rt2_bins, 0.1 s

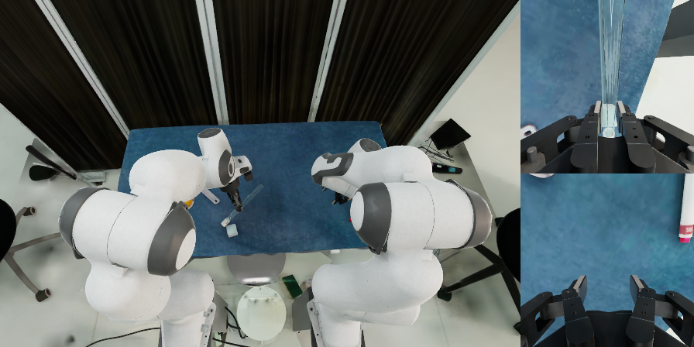R 389 -268 85, -3 16 -99, -86 -51 -6, 50. L 327 83 127, -33 -21 -92, -85 -36 38, 16. Camera -89 13 1160, 47 -1 -88, -1 -100 1

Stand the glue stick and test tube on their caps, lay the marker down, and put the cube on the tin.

0 134 149 128 134 131 123 105 124 148 129 110 122 121 255
